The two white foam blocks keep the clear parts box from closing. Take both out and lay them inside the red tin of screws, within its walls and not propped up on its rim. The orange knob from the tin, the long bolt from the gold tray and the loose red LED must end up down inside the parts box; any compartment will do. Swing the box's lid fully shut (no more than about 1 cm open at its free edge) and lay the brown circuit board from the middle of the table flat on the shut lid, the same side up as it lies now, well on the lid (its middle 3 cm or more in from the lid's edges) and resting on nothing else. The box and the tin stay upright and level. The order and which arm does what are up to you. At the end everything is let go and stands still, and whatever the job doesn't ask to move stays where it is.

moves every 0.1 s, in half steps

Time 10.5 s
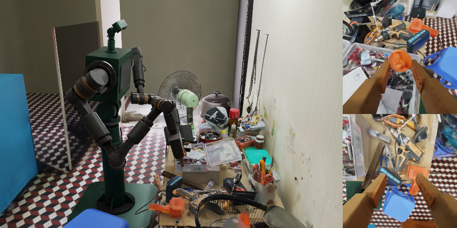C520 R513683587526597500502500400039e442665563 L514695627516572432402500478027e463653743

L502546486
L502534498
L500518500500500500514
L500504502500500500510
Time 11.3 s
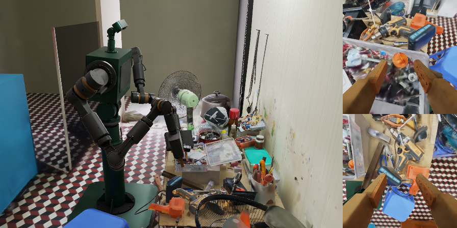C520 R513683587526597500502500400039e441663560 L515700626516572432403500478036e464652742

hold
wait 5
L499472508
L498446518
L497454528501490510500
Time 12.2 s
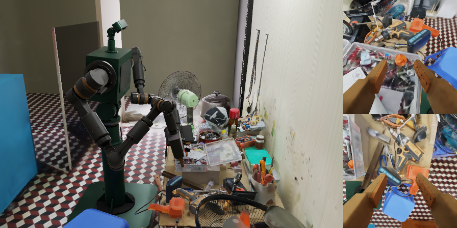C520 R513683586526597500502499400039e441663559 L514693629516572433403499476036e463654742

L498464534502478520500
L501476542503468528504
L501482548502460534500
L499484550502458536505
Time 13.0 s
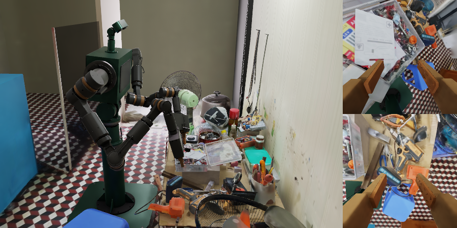C520 R513683586526597500502499400039e441663559 L514687651513584446444462427046e456657742

L493498531517456526500
L491498529521456526500e514472482
Re502500500 L495496513509478513500e526490503
Re502500500 L504494500e523502512
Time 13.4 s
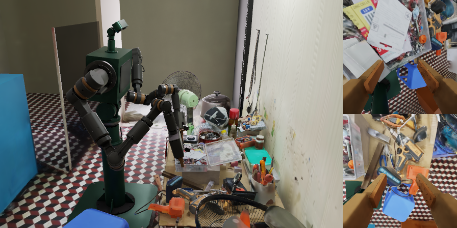C520 R513683586526597500502499400039e441663559 L513686655511590458468463413046e458653739

L500500514511480509500
Re502500500 L498500514511480509500e516486496
Re502500500 L498496498e523500512
L500502514511480511500
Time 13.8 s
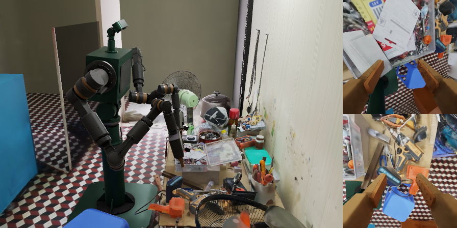C520 R513683586526597500502499400039e441663559 L512687658510593465481468407046e461651740

L495502527520460522500
Re502500500 L495496513511476513500e517478494
L495496511509478511500e524482499
Re502500500 L500502514509482507500e520486502
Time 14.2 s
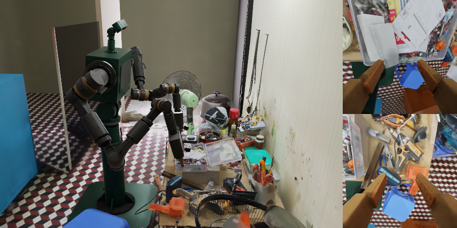C520 R513683586526597500502499400039e441663559 L511687662506597477505476403046e465646737

Re502500500 Le517498508
L497500510509482509500
Re502500500 L497500512509482509500e518480498
L497496506507488507500
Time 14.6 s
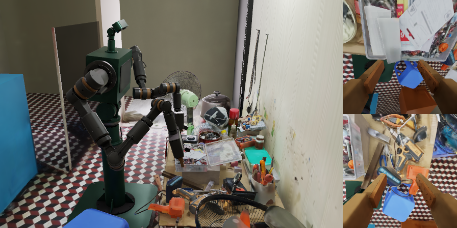C520 R513683586526597500502499400039e441663559 L510687663502598482516482403046e468643737

L498502514511480511500
L499500508505488506500
hold
hold
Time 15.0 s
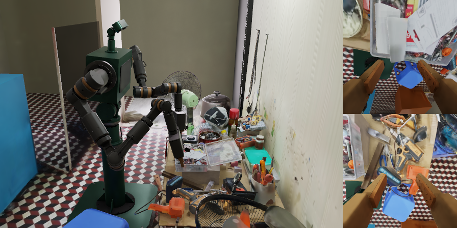C520 R513683586526597500502499400039e441663559 L510687664500599485523485404046e469641736

hold
hold
L494514499504500502500
L485528496507500505500
L483532496507500505500
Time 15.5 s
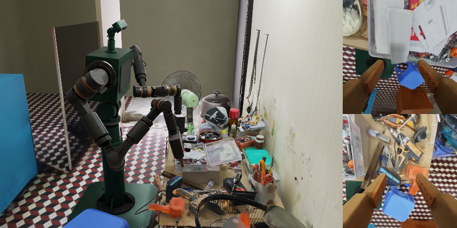C520 R513683586526597500502499400039e441663559 L508692664498599489523489403046e469640736

L485530496506500503500
L490530497507502505500e518488502
L494530497505502506500e523482504
L504528502
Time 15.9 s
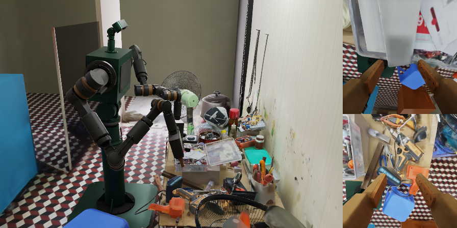C520 R513683586526597500502499400039e441663559 L506698663494600492523494403046e471637735

L500530502
L500516500502500500477
L500504500502500500477e506494501
L500500500500500500486
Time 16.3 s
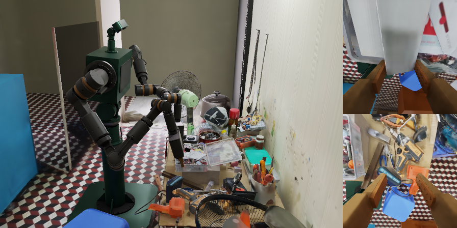C520 R513683586526597500502499400039e441663559 L506701663495600493523494403035e472636736

L500500502500500500489
L500500500500500500489
L500500500500500500489
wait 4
L502470504500496500490
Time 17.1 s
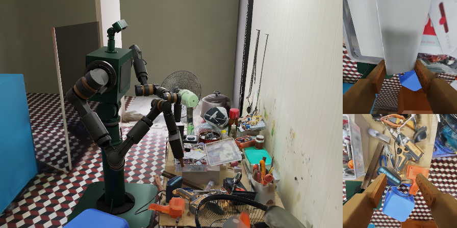C520 R513683586526597500502499400039e441663559 L506701663495600493523494403035e472636736

L505438508500492498490
L526446533500490496490
L545466562500488498490
L562496586500486498490
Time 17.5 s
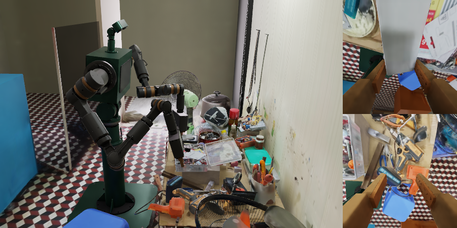C520 R513683586526597500502499400039e441663559 L513690673497600493531494405035e475641741

L573516601500486496490
L576524606500486496490e534552575
L578524608500486498490e534542573
L578524610500486498490
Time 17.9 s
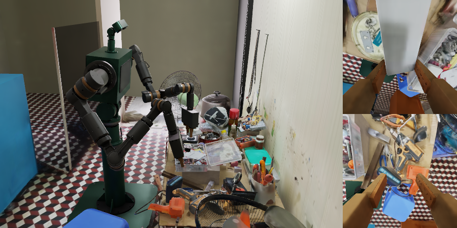C520 R513683586526597500502499400039e441663559 L529695696499600492541493409035e481651756

L578522608500484496490
L578522608502484496490
L576522608502486498490
L572522611500486498490
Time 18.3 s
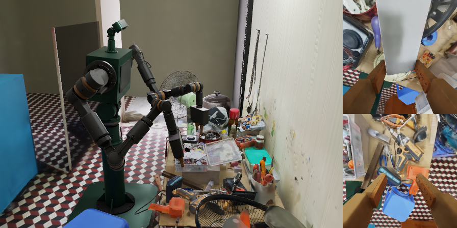C520 R513683586526597500502499400039e441663559 L545700719502600493550492414035e487656770

L572524611500484496490
L555532603500488498490
L539536596500492498490
L522542588e489528545
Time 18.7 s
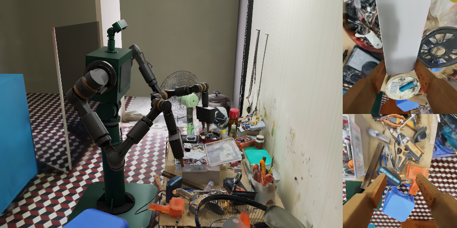C520 R513683586526597500502499400039e441663559 L556706738505600492556491418035e489659782

L505550586e481532544
L495550569
L494548559
L496544535
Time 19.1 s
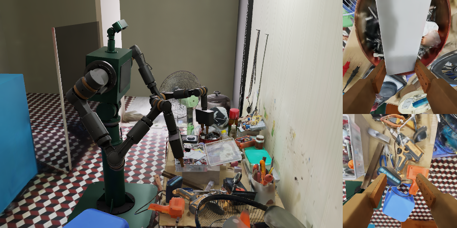C520 R513683586526597500502499400039e441663559 L557717755505600492557491418035e485666791

L498540514
L498540504
L500540502
L498522502502502502514
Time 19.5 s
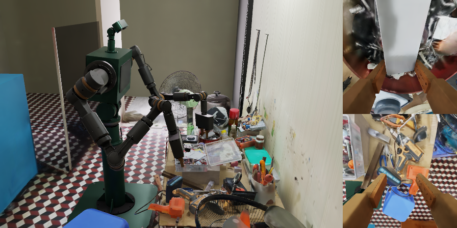C520 R513683586526597500502499400039e441663559 L556724755505600492557490418038e483668793

L498504500502502500505
L500500500500500500500
L500500500500500500500
L502510502
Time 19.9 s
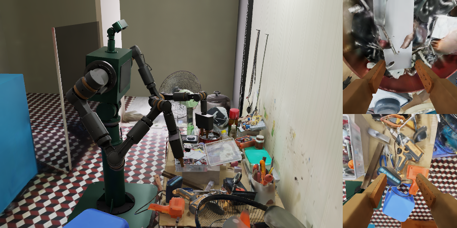C520 R513683586526597500502499400039e441663559 L557725755505600492557490418040e483668793

hold
hold
hold
L500472500
L500442500
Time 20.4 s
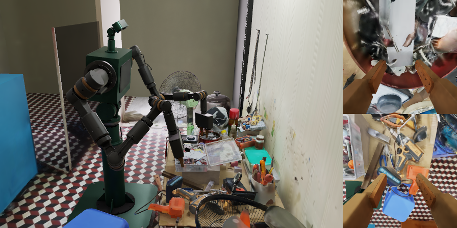C520 R513683586526597500502499400039e441663559 L556721756505600493556491418040e484667792

L494432479500512498496
L486432459502524498496
L477436432504538498489
L470438409504548498490
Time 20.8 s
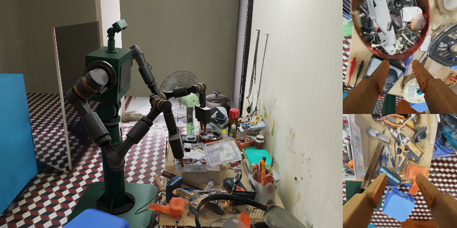C520 R513683586526597500502499400039e441663559 L552707745504600494537493407030e487663788

L471452399504552498495
L477464396506554497500
L478474392506554497500
L480478386504554498500
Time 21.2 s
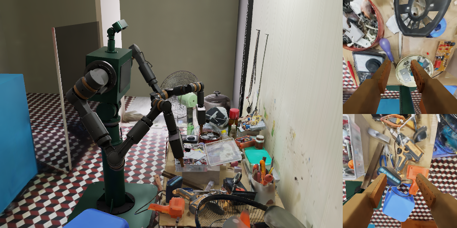C520 R513683586526597500502499400039e441663559 L547701725504600496501496400027e491656778

L480484388506552497500e506450427
L480490390506552495500e502446423
L483522417502536498500
L491548451502520500500
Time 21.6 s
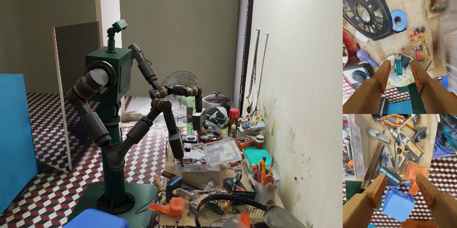C520 R513683586526597500502499400039e441663559 L543701703506600497465499406027e492647764

L496560480502508500500
L497560494
L498534500
L498506500
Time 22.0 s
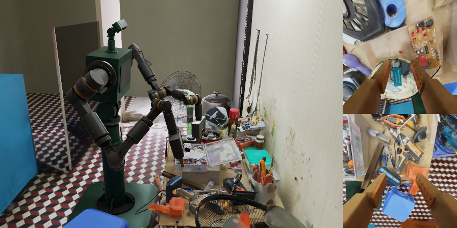C520 R513683586526597500502499400039e441663559 L542712701505600498462500407027e490647762

hold
hold
L502526500500500500492
L504552498500500500492
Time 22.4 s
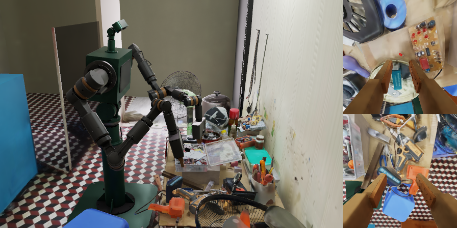C520 R513683586526597500502499400039e441663559 L543716700505600498463500407021e490647762

L502550498500500502495
L500542500
L500536500
L500532500
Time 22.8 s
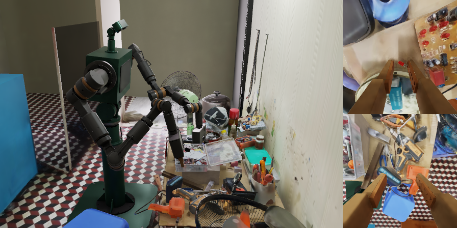C520 R513683586526597500502499400039e441663559 L543725700504600498462500407018e489647760

L500516500502502500482
L498502498502502500482
L500500498500500500491
L500500500500500500493
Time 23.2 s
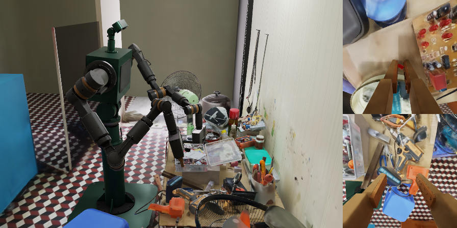C520 R513683586526597500502499400039e441663559 L543726699505600498462500408007e489647760

L500500502500500500493
L500500500500500500493
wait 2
L498470504496508496506
L497442506493516493500
L493424507489524489500
L491410507489528487500
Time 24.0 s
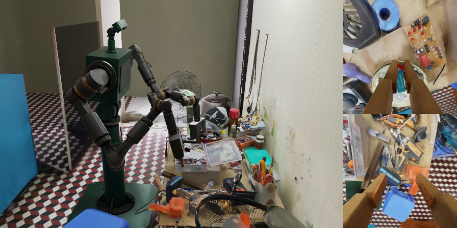C520 R513683586526597500502499400039e441663559 L542712701510599491449497414007e488654767

L482410486488532485500
L474412465486536483500
L461430438484536484500e478514486
L453446417484536484500e468510465
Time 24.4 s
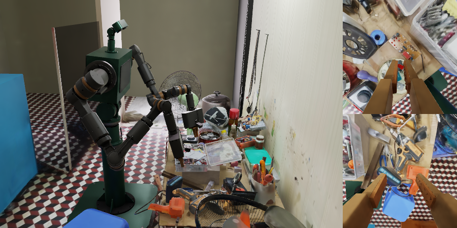C520 R513683586526597500502499400039e441663559 L536695692518596477427498432007e486657769

L449458401486536485500
L453466396487534487500
L464476391484528486500
L474484388480524486500e454500445
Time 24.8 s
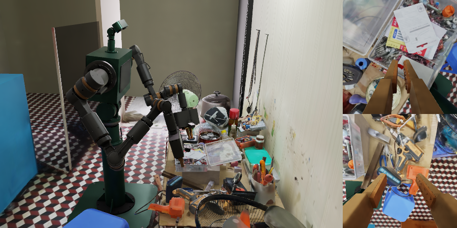C520 R513683586526597500502499400039e441663559 L527688668522589461412500452007e482655761

L482496387479518488500e445504442
L485506381475512491500
L494510386475512489500
L500512389477510490500e467482451
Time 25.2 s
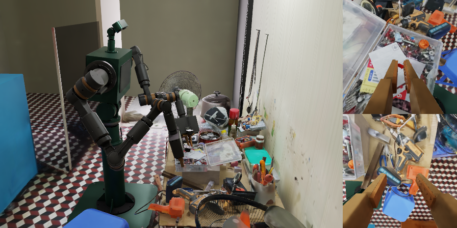C520 R513683586526597500502499400039e441663559 L526689642524578442408500461007e474654751

L500520409483508492500e467476451
L496524424485506496500
L501534450494504499500
L505546471
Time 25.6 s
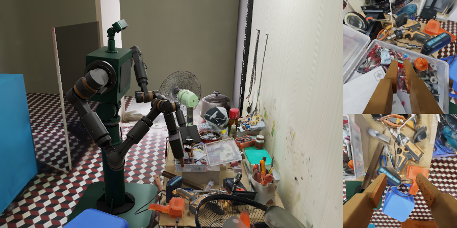C520 R513683586526597500502499400039e441663559 L526697628524572435406500465007e471649743

L504538483
L500532496
L500516500
hold
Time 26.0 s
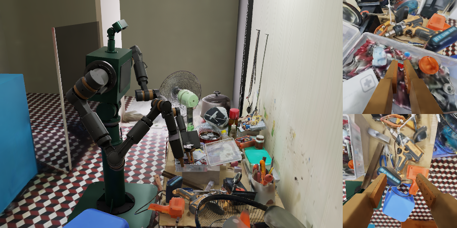C520 R513683586526597500502499400039e441663559 L526702627524573436406500465007e471646742

hold
hold
L500502500500500500514
L500504502500500500508
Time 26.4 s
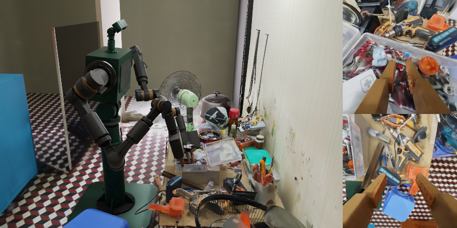C520 R513683586526597500502499400039e441663559 L526702627524572435406500465015e471647742

L497476510
L494448519
L493452529499488508506
L494464537498478518506
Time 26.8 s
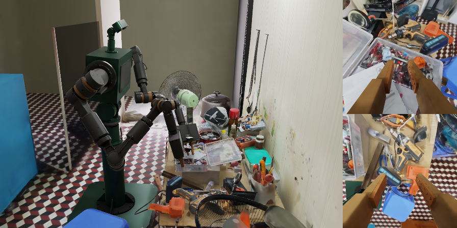C520 R513683586526597500502499400039e441663559 L525692632525573437409495459020e469651744

L491476547497468526512
L490484557500460534510e462526498
L488488560500460536514e461520494
L486488558498458536510
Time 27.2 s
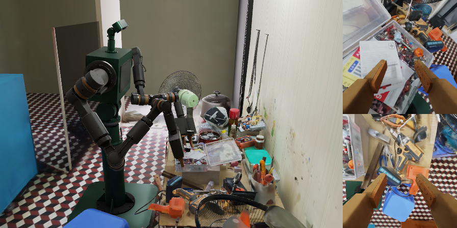C520 R513683586526597500502499400039e441663559 L523689645523580444429474434039e463656744

L484490558498458534513
L484492556498458534510
L483494550509460531505
L483498544521462528500e510474481
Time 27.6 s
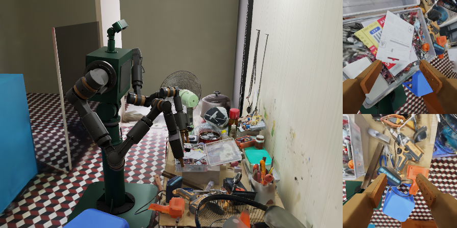C520 R513683586526597500502499400039e441663559 L520688658519588456463464414052e457656742

L482496540527462525500e522464480
Re502500500 L494496523517480510500e519478492
L492496519515480510500
L484504538526466521500
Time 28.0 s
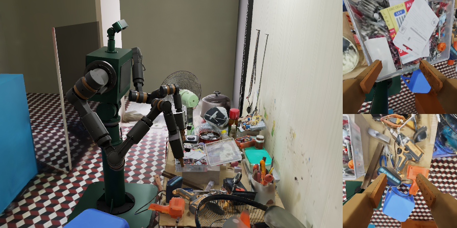C520 R513683586526597500502499400039e441663559 L517689664515595472484475405052e461651739

Re502500500 L490498517515482512500e523474493
Re502500500 L500494498e528498513
L494502521513484509500
Re502500500 L492502519511484511500e518482498
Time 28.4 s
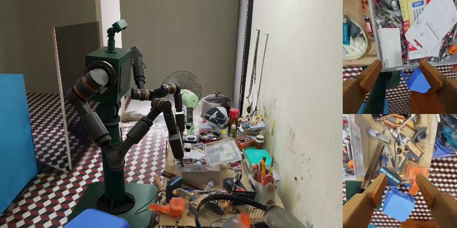C520 R513683586526597500502499400039e441663559 L514688668508598485500485401052e465645737

L493498511509488509500
L494500521515482510500
L495500511509490505500
Le509498505
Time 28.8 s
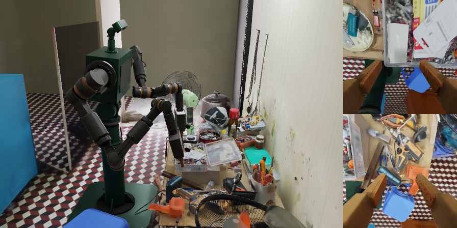C520 R513683586526597500502499400039e441663559 L513688670504600492509491401052e468641736

Le509502507
hold
hold
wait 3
L498516500502500502500
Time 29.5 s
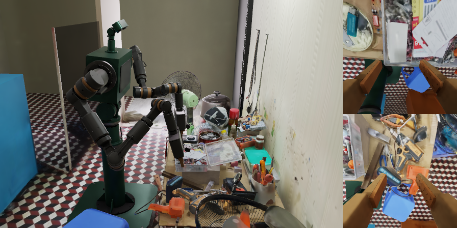C520 R513683586526597500502499400039e441663559 L513689670504600492509492401052e469641737

L496530500506500503500
L494532503507500505500
L496530504506500503500
L496530500506500503500e519486504
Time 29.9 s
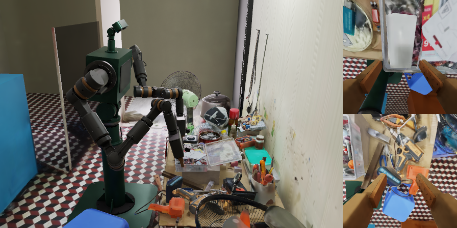C520 R513683586526597500502499400039e441663559 L512696670501600497509497400052e470640737

L496530500506500503500e523482504
L504526504
L502528502504500502500
L500518502502500502478
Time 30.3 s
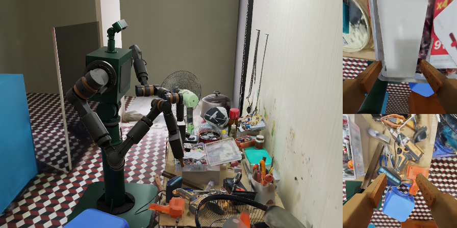C520 R513683586526597500502499400039e441663559 L512701671500600500509500400048e472638737

L500502502500500500478
L500500502500500500486
L500500500500500500491
L500500500500500500491
L500500500500500500491
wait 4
L500470504500496498490
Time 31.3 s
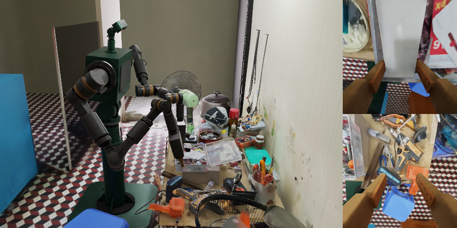C520 R513683586526597500502499400039e441663559 L512700671500600500510500400040e472638737

L503438508500490498490
L524448534498484498490
L549464559498480496490
L569496583500480496490
